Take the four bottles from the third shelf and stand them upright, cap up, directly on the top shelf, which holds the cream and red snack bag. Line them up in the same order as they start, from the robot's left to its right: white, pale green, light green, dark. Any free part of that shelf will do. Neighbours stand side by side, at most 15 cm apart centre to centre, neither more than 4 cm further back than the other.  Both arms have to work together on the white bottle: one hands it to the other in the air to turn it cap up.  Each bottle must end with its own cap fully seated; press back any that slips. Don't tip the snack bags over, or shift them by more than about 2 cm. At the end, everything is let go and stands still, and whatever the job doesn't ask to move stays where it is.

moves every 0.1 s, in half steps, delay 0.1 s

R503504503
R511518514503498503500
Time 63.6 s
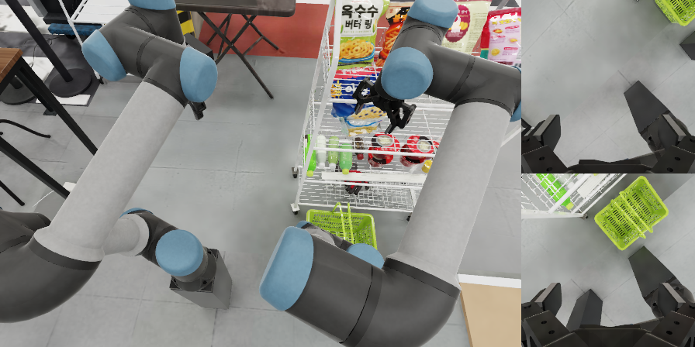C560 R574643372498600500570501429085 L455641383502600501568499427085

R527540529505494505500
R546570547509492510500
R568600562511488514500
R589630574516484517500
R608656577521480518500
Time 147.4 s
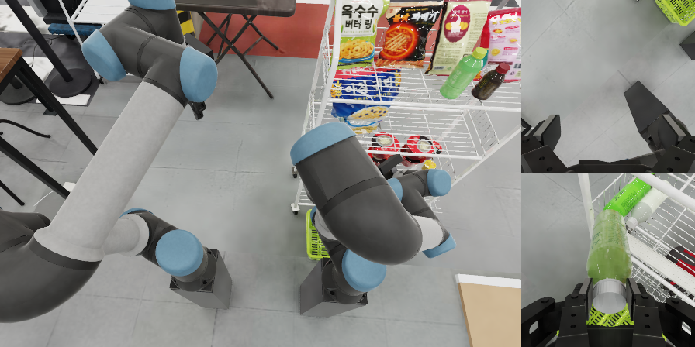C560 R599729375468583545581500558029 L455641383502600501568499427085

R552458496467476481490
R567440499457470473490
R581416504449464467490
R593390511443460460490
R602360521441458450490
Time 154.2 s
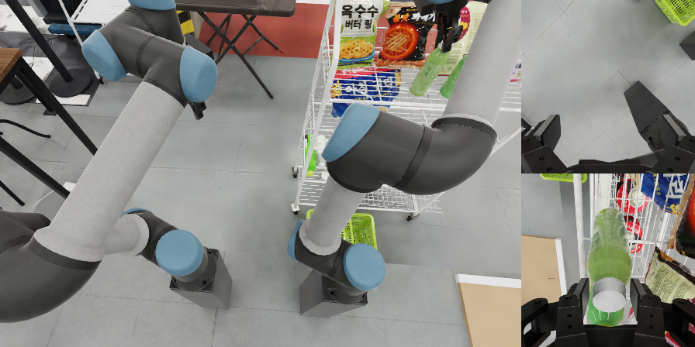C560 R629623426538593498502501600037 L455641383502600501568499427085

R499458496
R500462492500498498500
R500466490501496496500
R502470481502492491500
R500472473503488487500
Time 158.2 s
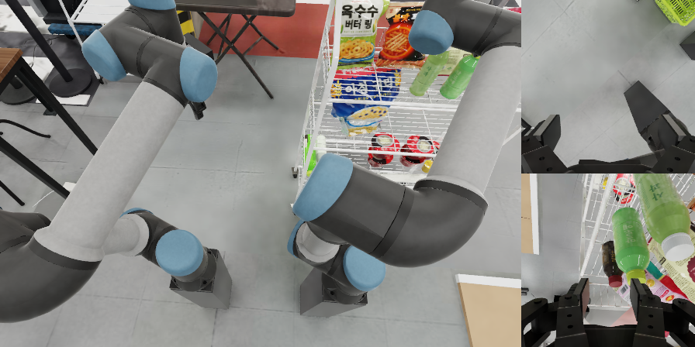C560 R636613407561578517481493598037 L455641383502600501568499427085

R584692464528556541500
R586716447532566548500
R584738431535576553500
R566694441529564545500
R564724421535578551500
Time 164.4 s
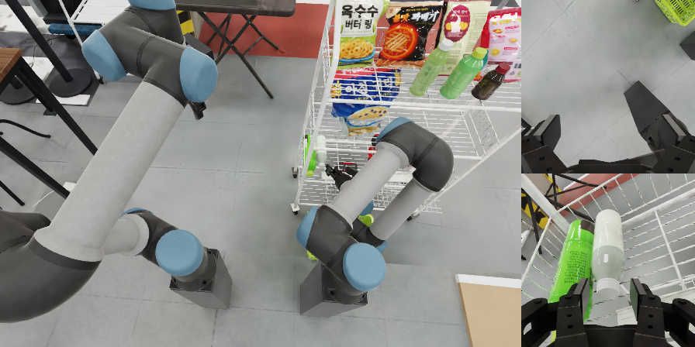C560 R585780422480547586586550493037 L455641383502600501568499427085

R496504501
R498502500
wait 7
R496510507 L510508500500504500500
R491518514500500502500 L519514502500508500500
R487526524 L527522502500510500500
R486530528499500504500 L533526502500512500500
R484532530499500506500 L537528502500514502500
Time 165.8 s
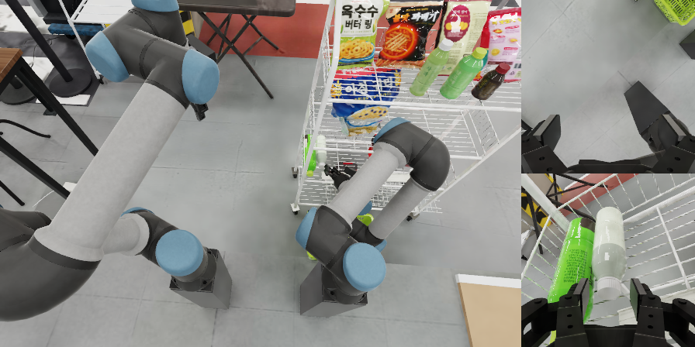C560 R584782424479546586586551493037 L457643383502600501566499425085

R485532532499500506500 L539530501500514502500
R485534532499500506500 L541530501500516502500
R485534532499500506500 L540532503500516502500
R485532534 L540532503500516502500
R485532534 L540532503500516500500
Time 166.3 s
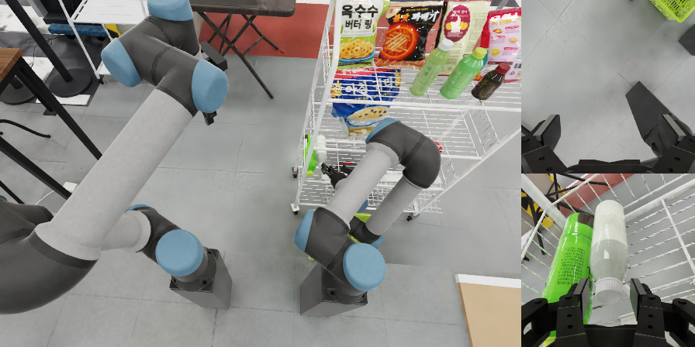C560 R582787428478546586584553493037 L462647383502600501561499420085

R483530535 L540532503498516500500
R486526530 L540532503498516500500
R489520523 L542532503499516502500
R493514516 L542532503500516502500
R496508509 L541532501500514502500
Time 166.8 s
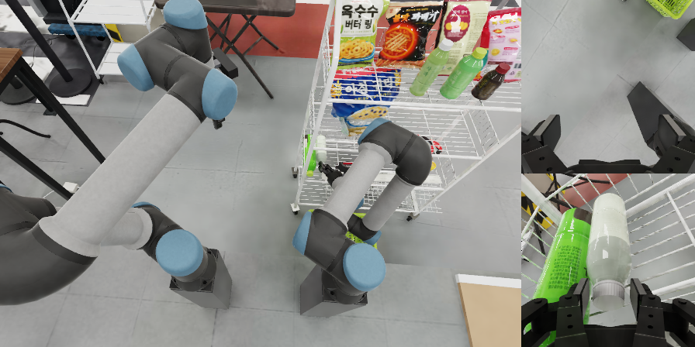C560 R579791433477546586584554493037 L468651384501600500554499416085

R497504507500500500463 L541532501500514502500
R499502502500500500463 L540532503500514502500
R499502502500500500463 L540532503500516502500
L540532503499516502500
R500502500500500500471 L540534503498516500500
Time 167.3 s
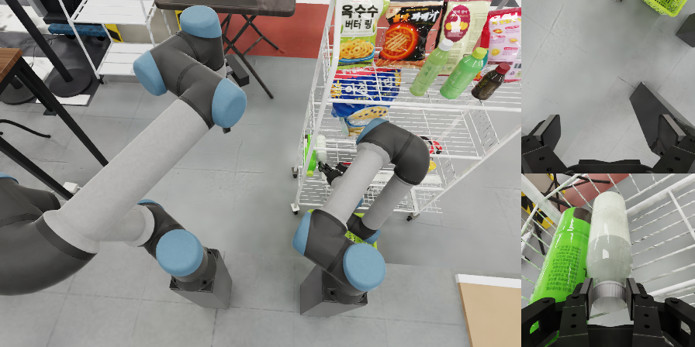C560 R579792434477545586584554494029 L474656384501600500548500412085

R500502500500500500471 L542534503498516500500
R506494492502500500471 L542534503500516500500
R513488485504500499490 L541532501500516502500
R519480477506500499490 L541532501500516502500
R522474472507500496490 L541532501500516502500
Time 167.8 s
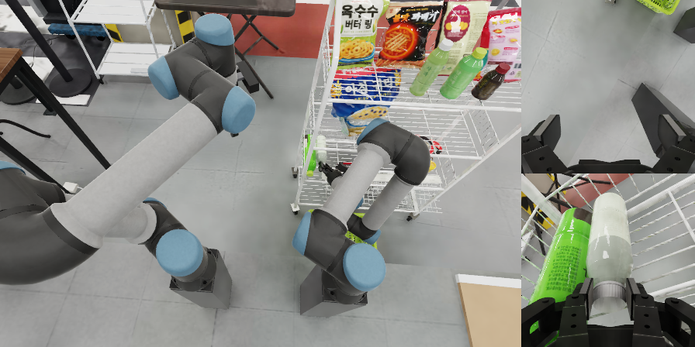C560 R580792434477545586584554494029 L480660384501600500540500409085

R524470470509500496490 L540532503500516502500
R526468469509498496490 L540534503499516502500
R525468467509498496490 L540534503499514502500
R525468467509498496490 L540534503499514502500
R525468467506496492490 L540532503500514502500
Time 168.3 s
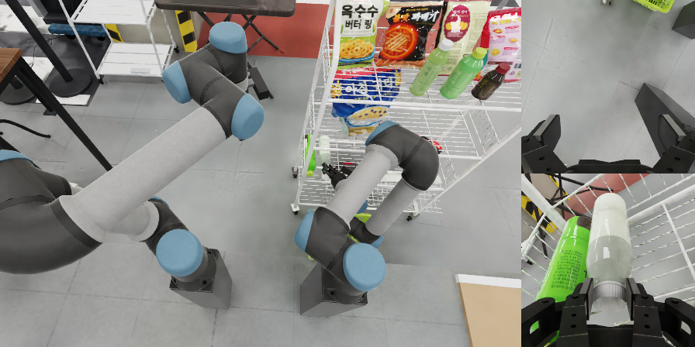C560 R583788429477542588585553497029 L486665385500600500533500406085

R525470465505494486490 L540532503500516500500
R527470465502492483490 L539532501500516500500
R527468465501492479490 L541532501500516500500
R527468467501490477490 L541532501500516502500
R527468467500490475490 L541534501500516502500
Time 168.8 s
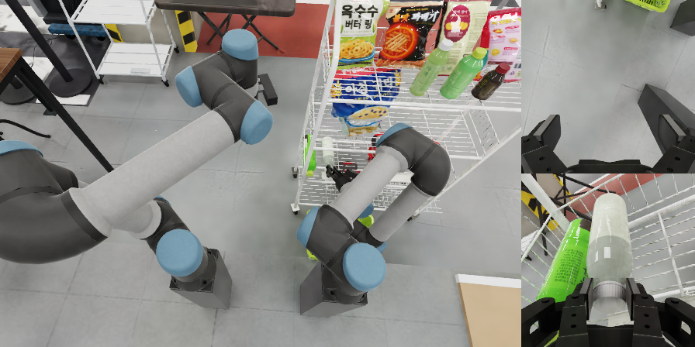C560 R586784424477542588588548500029 L492669385500600500526500403085

R527468467500490475490 L541534501499516502500
R529468465500488475490 L540534503499516502500
R529468465500488473490 L540534503499516502500
R529468465498488474490 L540532503500516502500
R527468465498488474490 L539532501500514502500
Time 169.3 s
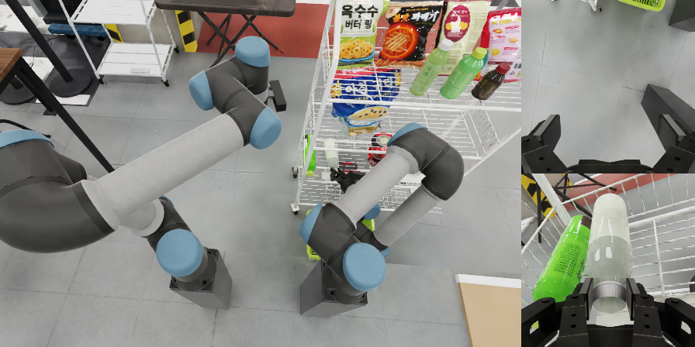C560 R590781419477545586593536505029 L498674385499600500518500402085

R527468465498488474490 L539532501500514502500
R527468465498488476490 L539532501500514502500
R527468465498488476490 L539534501500516502500
R527468467500488475490 L539534501500516500500
R527466465498486476490 L542534503500516500500
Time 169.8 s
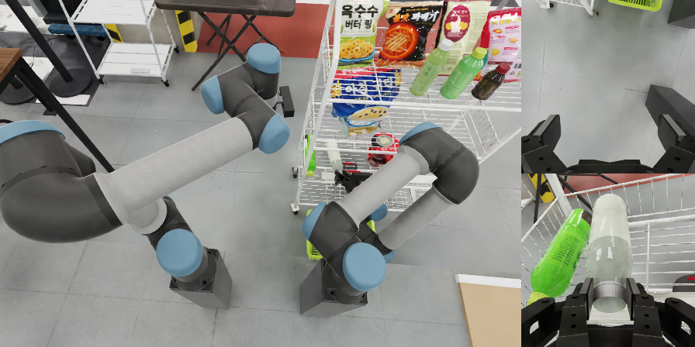C560 R594777413478549584596524511029 L504678386498600500511500401085

R525466465498484476490 L542534503498516500500
R524466464498482476490 L542532503499516502500
R522466464498480476490 L541532501499516502500
R520466464498476476490 L539532501499516502500
R518464463497472478490 L541532501500516502500
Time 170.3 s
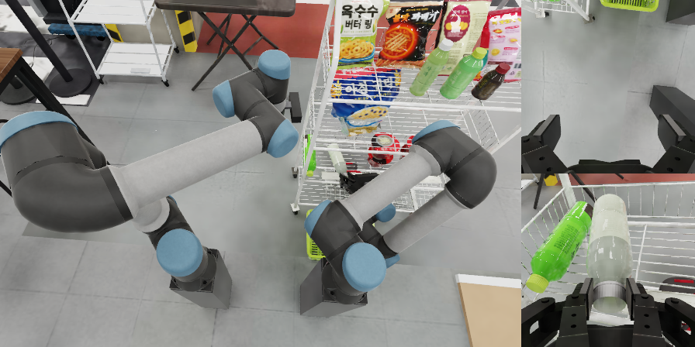C560 R597773408477553582597513519029 L510683386498600500503500400085

R516464463497468478490 L539532501500516502500
R514464462495466479490 L539532501500514502500
R512464462495462479490 L539532501500514502500
R511464460493460481490 L533528501500512500500
R509464461493456481490 L525522500500510500500
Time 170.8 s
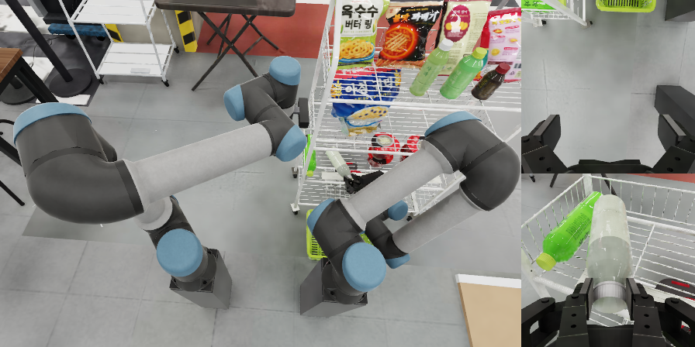C560 R600768402469558575593502537029 L516687387497600500495500400085

R507462459492452483490 L516516500500506500500
R505462460492450483490 L510510500
R503460458490446484490 L506508499
R503462460490446484490 L502506500
R501468469491458488490 L502504500
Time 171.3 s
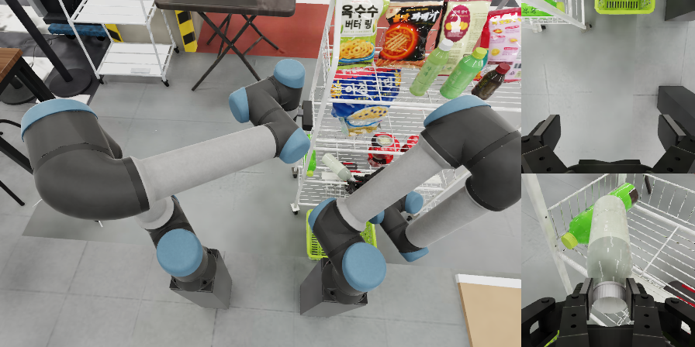C560 R601764397458564564582497557029 L518689387497600500492500400085

R501470471491458490490
R500470473491460490490
R500472475491462490490
R501474477493462489490
R501474477494464491490
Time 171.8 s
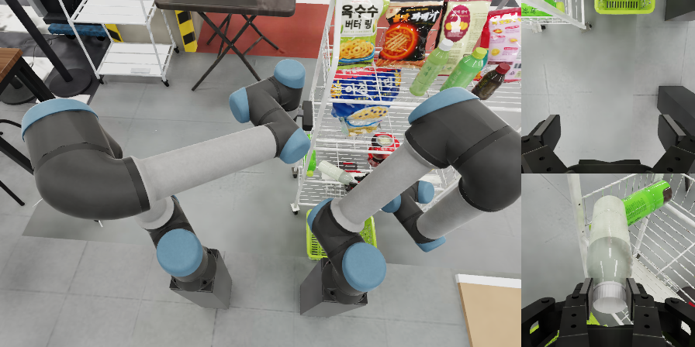C560 R601760392449570550567497574029 L518689387497600500492500400085

R501476479494466491490
R502478481494468493490
R502480483494470493490
R503482485494474493490
R503482485494476493490
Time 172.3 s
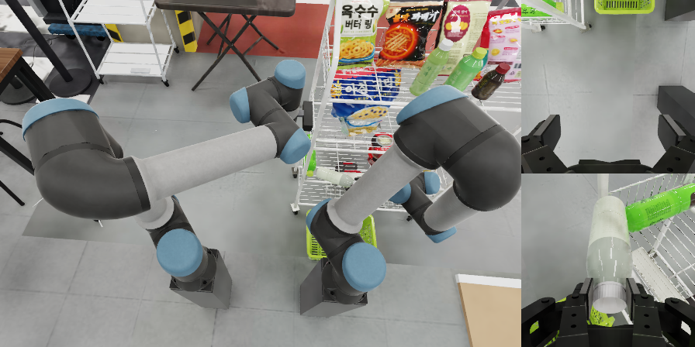C560 R600757389443573538553497584029 L518689387497600500492500400085

R503484487496478493490
R503484487497480495490
R502486489497482495490
R502488491497484497490
R503488493497486497490
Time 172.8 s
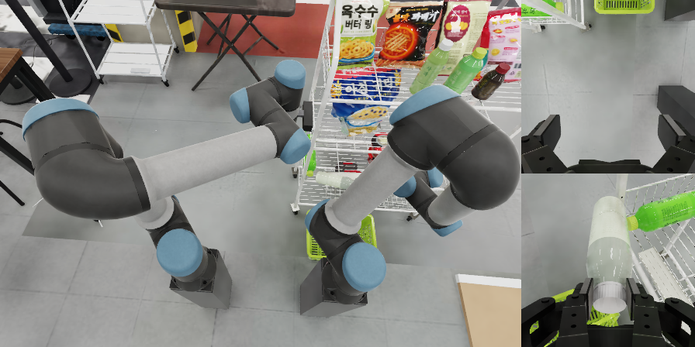C560 R601755387441576529543499590029 L518689387497600500492500400085

R503490493499488496490
R503490493499488496490
R503490493499488496490
R503490495499488496490
R501490496499488496490
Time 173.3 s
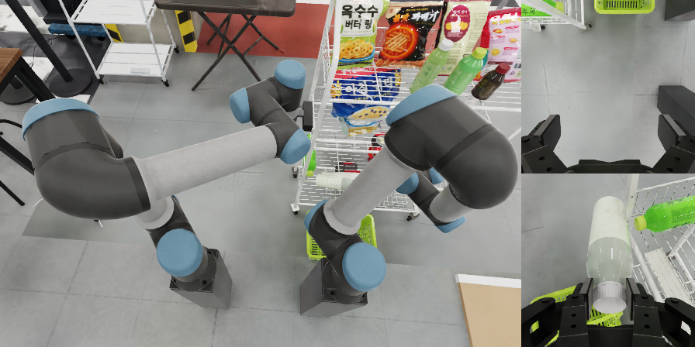C560 R601754386440576525538499593029 L518689387497600500492500400085

R501490496499490496490
R501490496499490496490
R503490495499490496490
R503490493497490497490
R503490493497490497490
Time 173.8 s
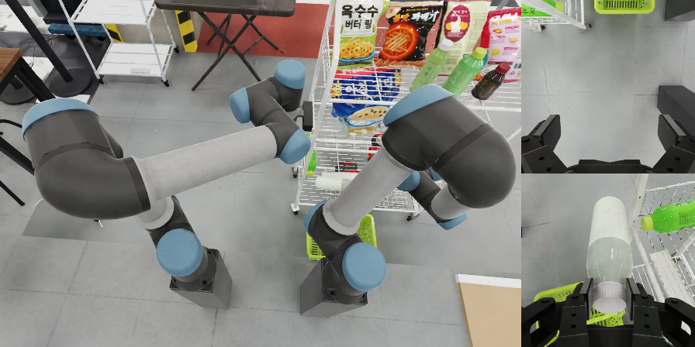C560 R601754385440577521533500594029 L518689387497600500492500400085

R503490495497490497490
R501492498499492496490
R501492498500494498490
R502494500
R502494500
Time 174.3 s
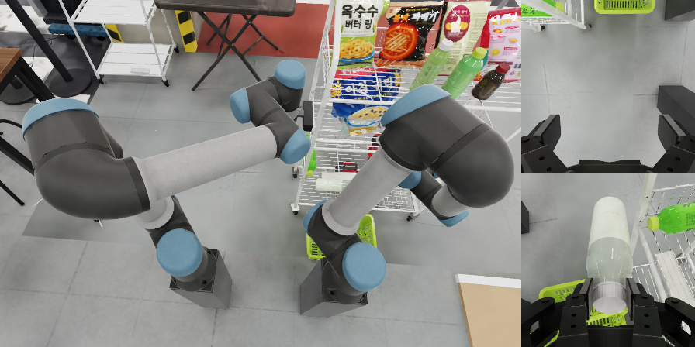C560 R601753384440578517529501596029 L518689387497600500492500400085

R502496501
R502496501
R502496501
R502496501
R502496501
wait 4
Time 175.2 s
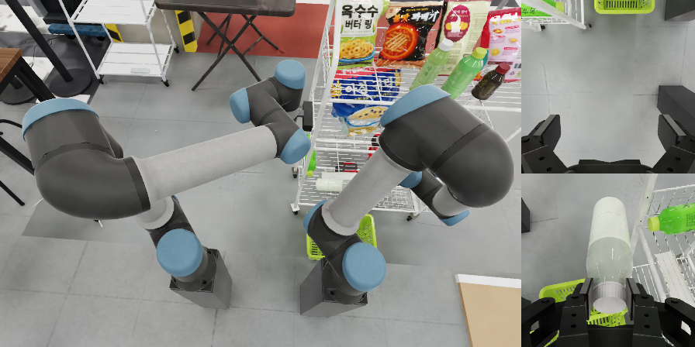C560 R601752384440578517528501596029 L518689387497600500492500400085

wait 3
R489488505
R462454521500496500490
R415402542500492500490
R359346558502486501490
R302294559502480501490
R330326544500484502490
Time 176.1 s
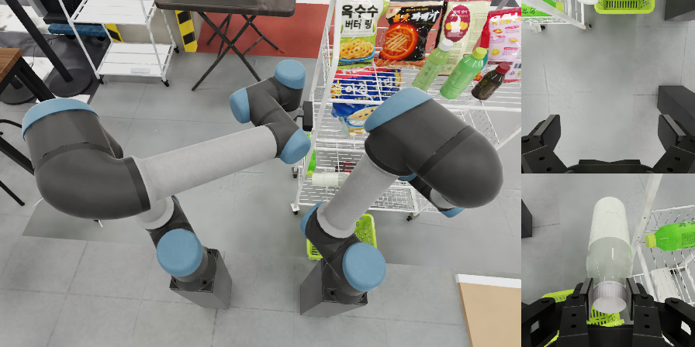C560 R590739389440578515524500597029 L518689387497600500492500400085

R294304524501482504490
R344356510501486504490
R312336488501484506490
R297328465501482506490
R334360465501486504490
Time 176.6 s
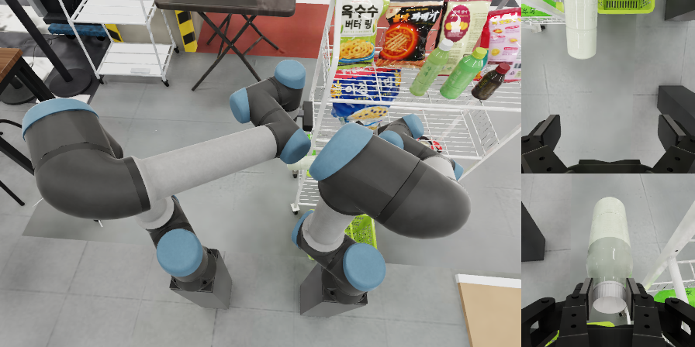C560 R565716392437577510516500599029 L518689387497600500492500400085

R337366452499486504490
R372396454499490504490
R410428466499492504490
R443454476
R471476488
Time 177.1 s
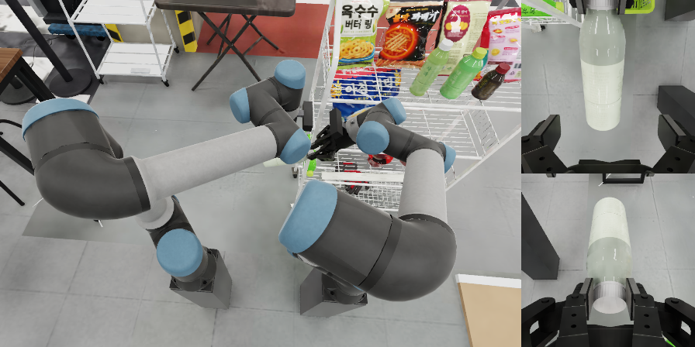C560 R543697386435576506509500600029 L518689387497600500492500400085

R486488495
R494494499
R498496500
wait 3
L500512500500500500490
L500524500500500502490
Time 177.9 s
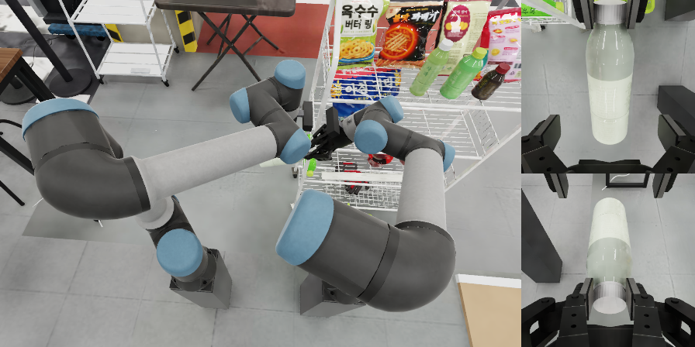C560 R540695385435576505508500600029 L518689387497600500492500400085

L502536500500500502490
L502544500
L501550498
L503552497
L503554497
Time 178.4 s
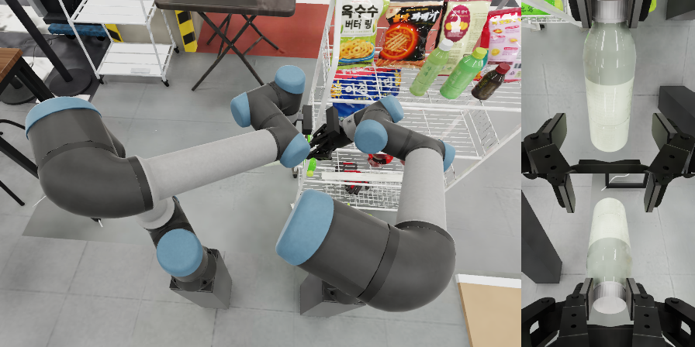C560 R540695385435575505508500600029 L518694387497600501492500400075

L503554497
L501554498
L501554498
L500554498
L500554500
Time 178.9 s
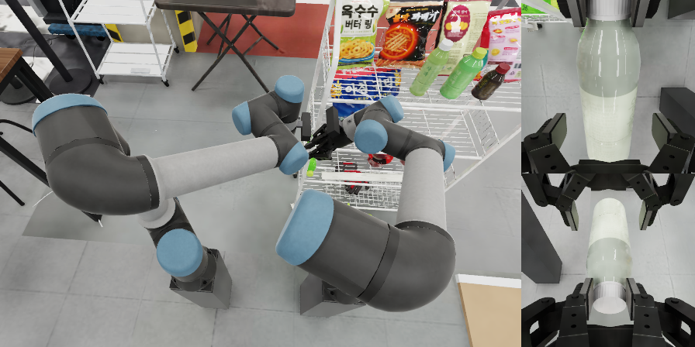C560 R540695385435575505508500600029 L518701386496600501492500400075

L500544500
L500536500
L500530500
L500522498
L500518498
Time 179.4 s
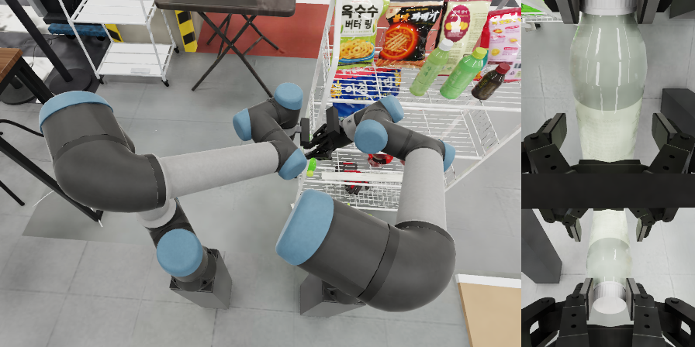C560 R540695385435575505508500600029 L518707386496600501492500400075

L500512498499500502460
L500510500499500502460
L500508500500500502460
L500506500
L500504500500500500460
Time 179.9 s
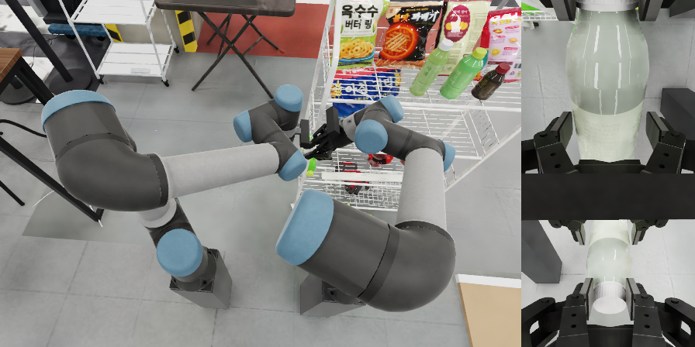C560 R540695385435575505508500600029 L518708386496600500492500400058

L500504500500500500460
L500504500500500500460
L500502500500500500460
R500500500500500500517
R500500500500500500517
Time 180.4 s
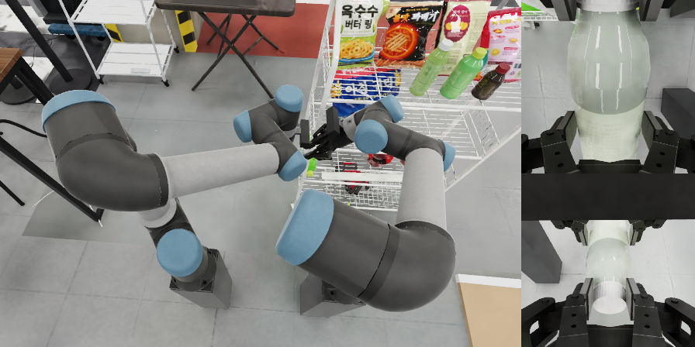C560 R540695385435576505508500600029 L518708386496600501492500400057

R500500500500500500517
R500500500500500500517
R500500500500500500517
R500500500
R506494499
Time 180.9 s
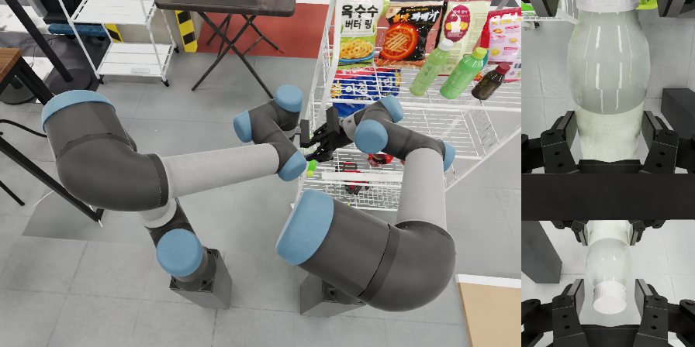C560 R540695385435576505508500600046 L518709386496600501492500400057

R512490499
R518486498
R520482497
R522480497
R520480497
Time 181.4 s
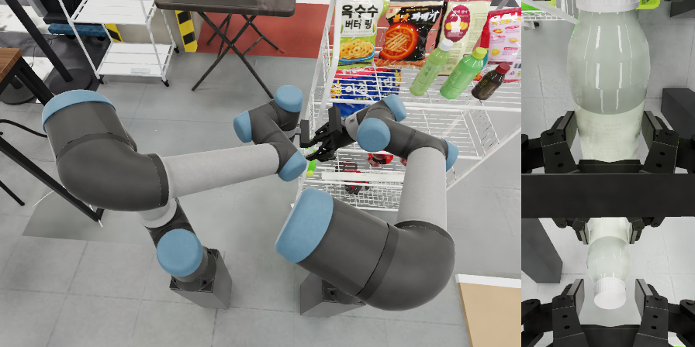C560 R542694385434575505508501600046 L518709386496600501492500400057

R518482498
R518484498
R516484498
R514486499
R514486499
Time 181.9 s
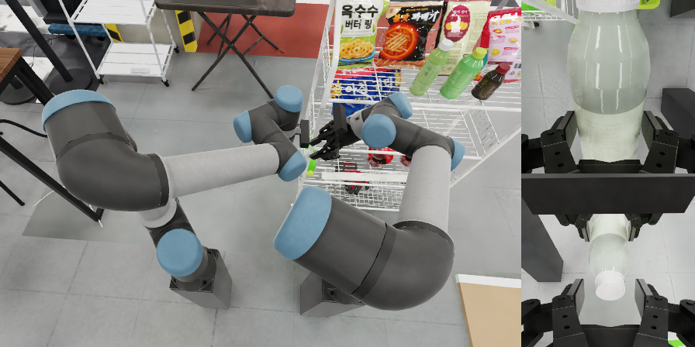C560 R545691385434575505508501600046 L518709386496600501492500400057

R512488499
R510490500
R510490500
R508490498
R508492498
